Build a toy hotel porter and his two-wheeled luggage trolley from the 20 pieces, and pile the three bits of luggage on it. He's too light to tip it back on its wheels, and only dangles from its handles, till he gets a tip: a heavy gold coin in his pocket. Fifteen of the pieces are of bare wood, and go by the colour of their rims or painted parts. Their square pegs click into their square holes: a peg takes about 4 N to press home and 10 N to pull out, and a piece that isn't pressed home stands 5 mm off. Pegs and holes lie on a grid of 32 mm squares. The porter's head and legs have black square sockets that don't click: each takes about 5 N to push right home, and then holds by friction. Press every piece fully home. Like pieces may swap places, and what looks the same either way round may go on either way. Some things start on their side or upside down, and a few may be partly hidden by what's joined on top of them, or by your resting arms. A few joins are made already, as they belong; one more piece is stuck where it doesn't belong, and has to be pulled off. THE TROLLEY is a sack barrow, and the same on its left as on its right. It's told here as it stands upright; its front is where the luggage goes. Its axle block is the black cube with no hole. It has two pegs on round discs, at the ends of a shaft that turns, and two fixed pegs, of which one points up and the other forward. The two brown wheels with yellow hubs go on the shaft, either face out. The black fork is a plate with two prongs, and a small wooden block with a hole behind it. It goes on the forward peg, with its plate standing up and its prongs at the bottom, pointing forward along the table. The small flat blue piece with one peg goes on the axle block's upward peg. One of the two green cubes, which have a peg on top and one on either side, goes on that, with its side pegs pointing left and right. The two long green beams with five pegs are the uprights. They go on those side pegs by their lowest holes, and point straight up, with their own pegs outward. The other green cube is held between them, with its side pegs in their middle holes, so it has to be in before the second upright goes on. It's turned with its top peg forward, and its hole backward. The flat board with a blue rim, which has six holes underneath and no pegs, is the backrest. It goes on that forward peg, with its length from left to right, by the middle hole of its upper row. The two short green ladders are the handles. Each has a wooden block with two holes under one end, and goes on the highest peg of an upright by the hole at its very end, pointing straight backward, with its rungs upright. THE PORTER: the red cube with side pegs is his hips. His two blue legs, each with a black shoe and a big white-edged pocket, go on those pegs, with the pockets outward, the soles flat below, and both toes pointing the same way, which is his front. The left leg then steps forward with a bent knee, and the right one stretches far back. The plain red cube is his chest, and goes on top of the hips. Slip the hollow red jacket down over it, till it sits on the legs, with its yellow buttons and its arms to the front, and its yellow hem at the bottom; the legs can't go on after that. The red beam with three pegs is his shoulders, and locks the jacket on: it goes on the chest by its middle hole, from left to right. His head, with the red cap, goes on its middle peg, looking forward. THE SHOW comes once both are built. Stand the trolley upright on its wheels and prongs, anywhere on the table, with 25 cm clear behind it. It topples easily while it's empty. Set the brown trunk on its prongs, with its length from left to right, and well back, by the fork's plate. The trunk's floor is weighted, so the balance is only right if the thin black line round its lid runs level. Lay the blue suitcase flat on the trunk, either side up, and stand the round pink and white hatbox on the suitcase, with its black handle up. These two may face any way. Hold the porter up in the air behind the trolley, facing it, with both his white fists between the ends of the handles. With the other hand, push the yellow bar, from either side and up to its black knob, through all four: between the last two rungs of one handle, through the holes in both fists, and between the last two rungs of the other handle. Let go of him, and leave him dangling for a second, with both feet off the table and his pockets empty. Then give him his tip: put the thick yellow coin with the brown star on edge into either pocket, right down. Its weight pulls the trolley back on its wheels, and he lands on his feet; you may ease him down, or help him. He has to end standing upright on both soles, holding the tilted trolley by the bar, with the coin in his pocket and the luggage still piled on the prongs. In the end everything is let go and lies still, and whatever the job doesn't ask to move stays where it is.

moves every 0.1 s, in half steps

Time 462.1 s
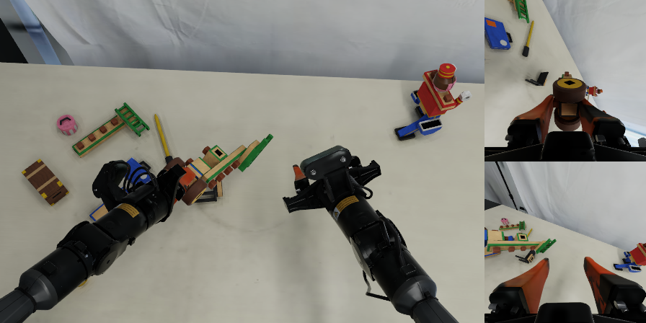C562 R533688347477553582591483537065 L472692343548555568555421526042

R544548490454510500500 L542476504545532514490
R513542479452496509500 L548480495545536514490
R493536472455488514500 L551484487543538512490
R472522471461478520484 L557490477541540510490
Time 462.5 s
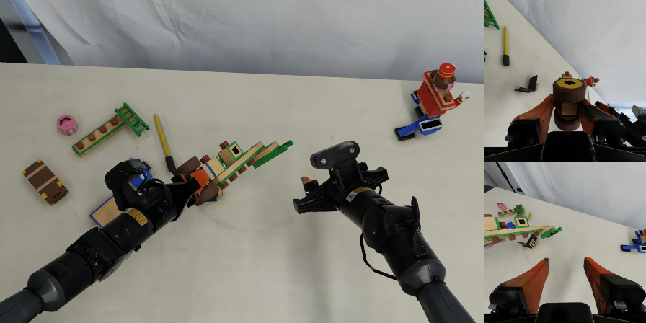C562 R536695343473571565591497541061 L479691342556546569564424498042

R460512470465474526484 L560494467536542508490
R450498473474472529491 L562500457532544508490
R447488477480472531500 L560504453528544508490
R461486486489478525500 L546502461522534505490
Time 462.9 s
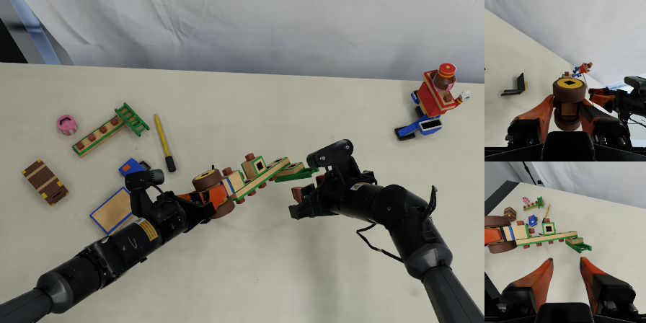C562 R528696338454575548583517553050 L487692337567540562566430474042

R464490496493482522500 L536504466516528501490
R464494502497486518500 L530504470512524499490
R464494506497486518500 L526504471512522499490
R474494505499490514500 L521500477508518500490
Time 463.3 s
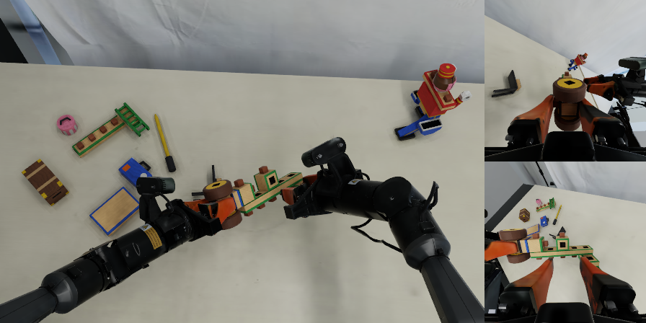C562 R523696338444571542577525559050 L491694333573538556564433463042

R480498507499494510500 L515494483506512498490
R484500509500498506500 L511492489504508496490
R487504511 L510490493504504496490
R485504513 L510490493504504496490
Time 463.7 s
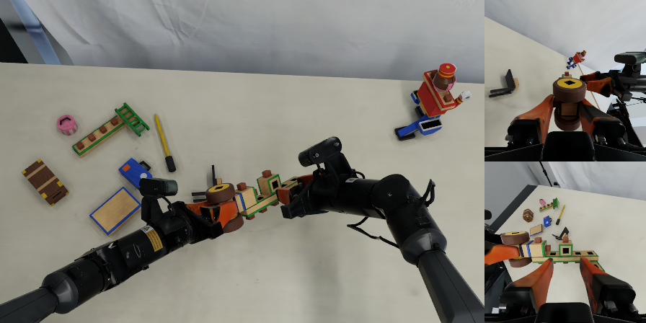C562 R521697338441570540575528560050 L491694332574538555563434460042

R485504513 L508492494504504496490
R485506515 L506492496
R491502515 L504496498
R495498512
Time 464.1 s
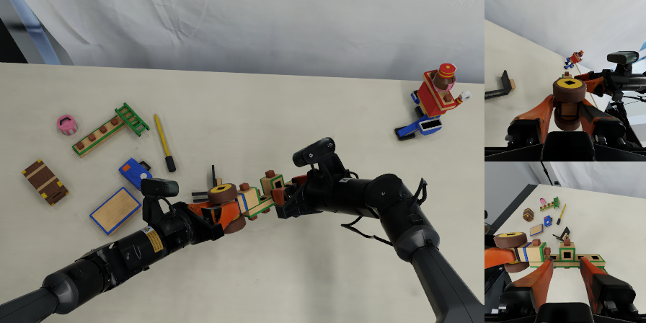C562 R519699339441570540574528561050 L492693331576536554562433458042

R499494510
R499494510
R499494510
R499494510
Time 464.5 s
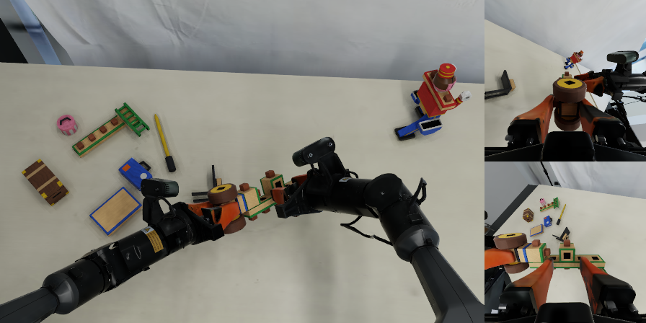C562 R519699339441570540574528560050 L492694331576536554562433458042

R498494508
R498496506
hold
hold
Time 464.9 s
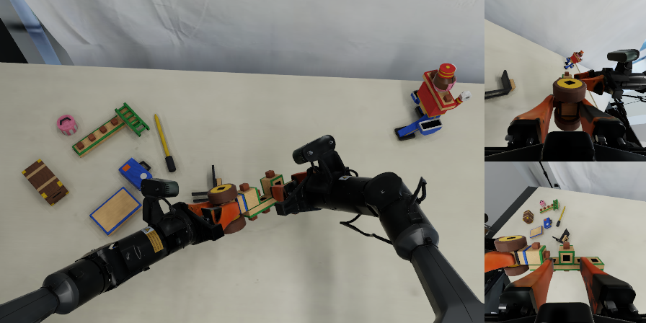C562 R519698340441569541575528560050 L492694331576536554562433458042

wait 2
R494508504
R488518509
R483524513
R483522513
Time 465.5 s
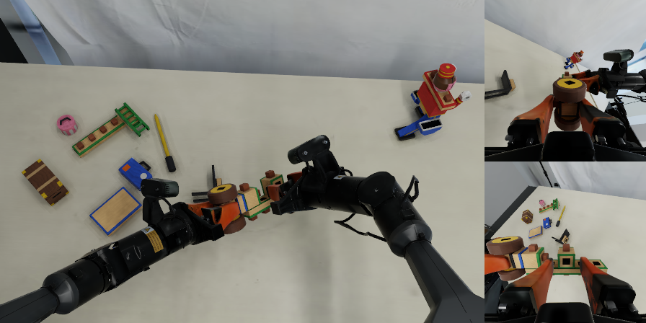C562 R517701342441570541575528560050 L492694331576536554562433458042

R485518511
R488514509
R492508506
R492506506
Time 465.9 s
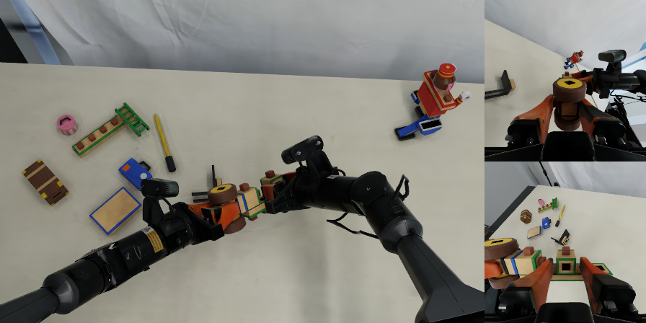C562 R515703343441570541575528560050 L492694331576536554562433458042

R492508506
R490510507
R492508506
R494506504
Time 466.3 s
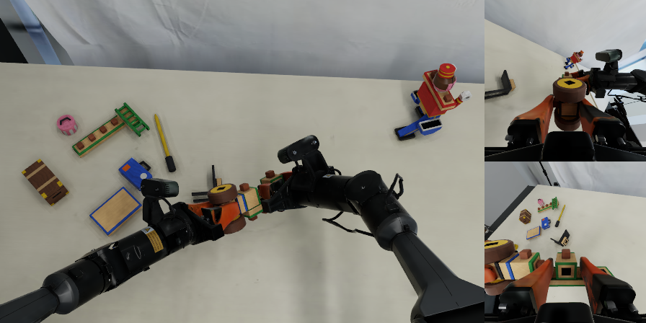C562 R514705344441570541575528560050 L492694331576536554562433458042

R498502502
hold
R500500500500500502460
R500500500500500502460
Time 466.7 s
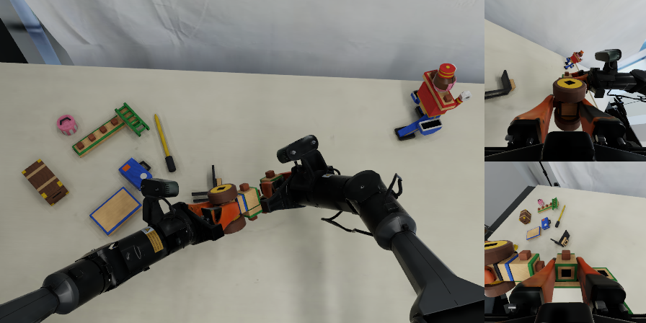C562 R513705345441569541575528560033 L492694331576536554562433459042

R500500500500500502465
R500502498500500500470
R500502498500500500470
R500500498500500500470
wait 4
L500500500500500500516
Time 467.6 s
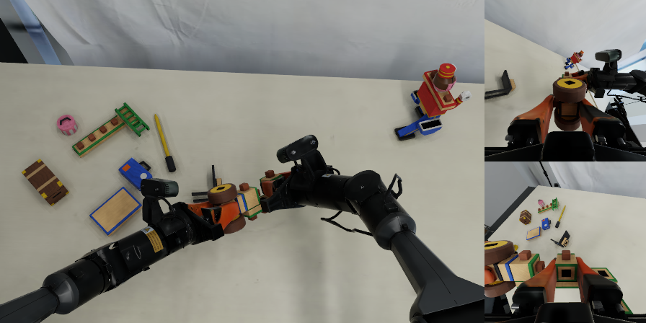C562 R513705345440569541574528561031 L492694331576536554562433459043

L500498500500500500516
L500498500500500500514
hold
L498504500
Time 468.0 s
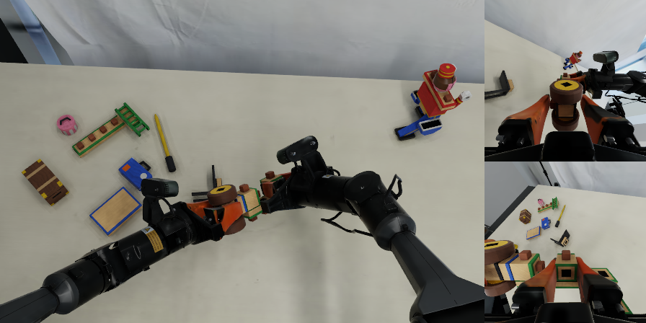C562 R513705344441569541574528561031 L493693331577535554561432458057

L498504500
L498504500
L498504500
L498504502
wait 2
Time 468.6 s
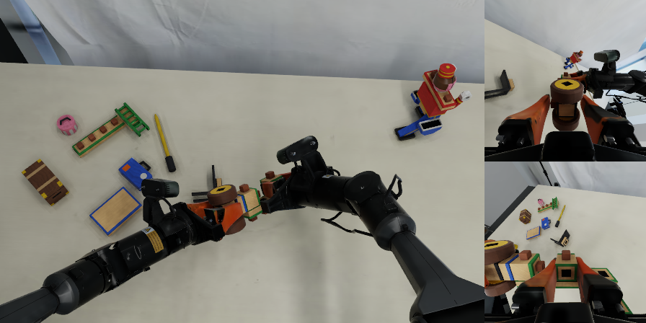C562 R513705344441569541574528561031 L493693331576536554561433458057

hold
L481494491
L465488480
L445472487506496506500
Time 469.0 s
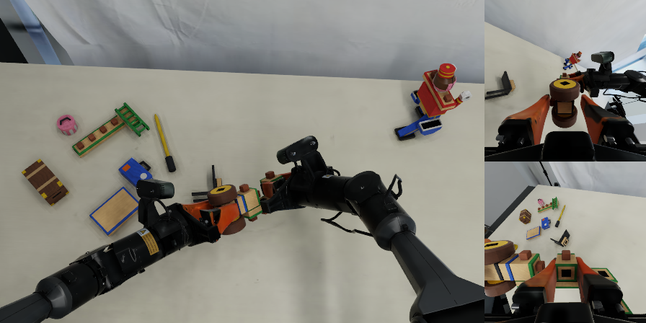C562 R513705344441569541574528561031 L490691330576535555561433457057

L430464500515490513500
L440464531523486521500
L453470557527482527500
L469482554521486521500
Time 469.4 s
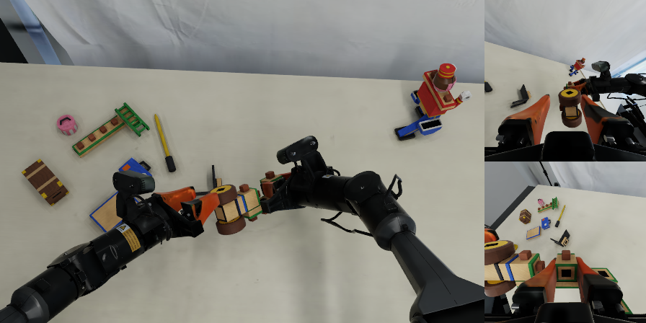C562 R513705344441569541574528561031 L482684334569535564570446454057

L471478562521484525500
L468482570520484529500
L473492558515486525500
L469500560512486529527
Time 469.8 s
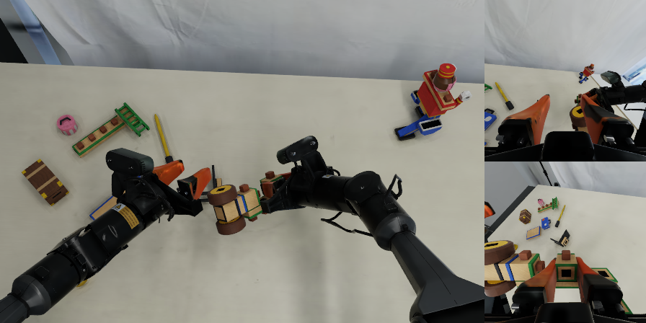C562 R513705344441569541574528561031 L478680343559535573580462453063

L465504566512486535527
L460510574510486544515
L458518574507488550500
L459530566501492550500
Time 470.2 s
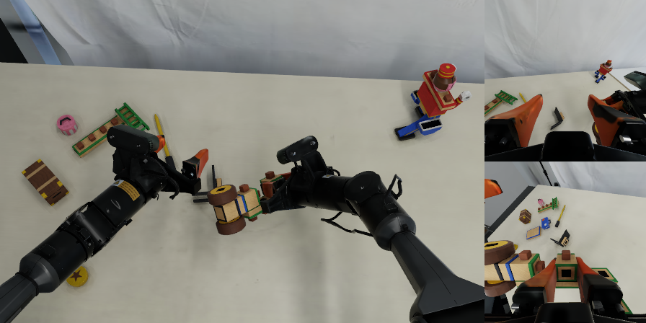C562 R513705344441569541574528561031 L473680354546543578589485457084

L461540560497496552500
L465548552491502553500
L468552546489506551500
L478558537482514547500
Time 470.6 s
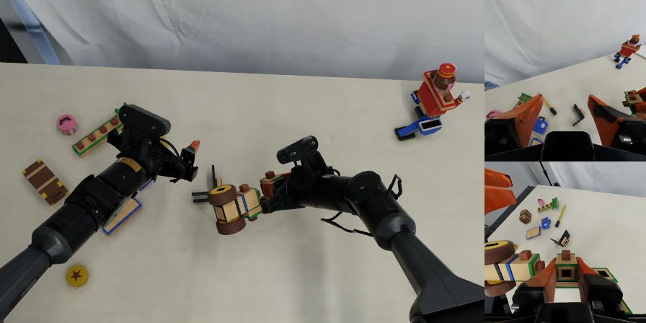C562 R513705344441569541574528561031 L468685363533556576589509455084

L484562531480518545500
L489564523478524541500
L493564518478526537500
L499566512478530531500
